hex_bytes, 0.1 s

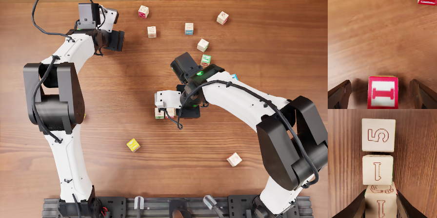R 43 756 237, -26 97 -2, -6 0 100, 30. L -197 769 523, 17 80 58, 96 0 -27, 74. Camera 787, -1 95 30, 100 1 0

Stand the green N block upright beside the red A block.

7FD7FB7F7800800800FFF800800800800800800389
